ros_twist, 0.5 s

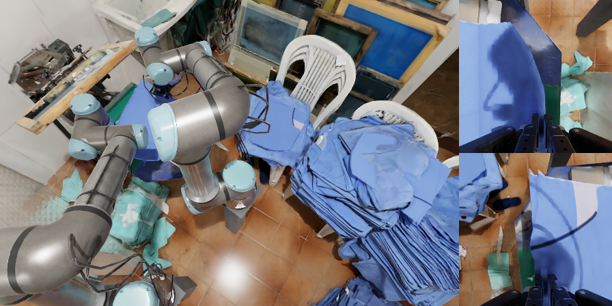R 487 -372 159, 0 0 -100, -1 100 0, 9. L 465 -75 125, 0 1 -100, -12 99 1, 9. Camera -167 22 1081, 26 -33 -91, -79 -61 0

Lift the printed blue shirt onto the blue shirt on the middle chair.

right_twist: {linear: {x: -0.074, y: 0.001, z: 0.203}, angular: {x: 0.00, y: 0.00, z: 0.00}}
right_gripper: {position: 0.000}
left_twist: {linear: {x: -0.067, y: -0.066, z: 0.042}, angular: {x: 0.00, y: 0.00, z: 0.00}}
left_gripper: {position: 0.000}
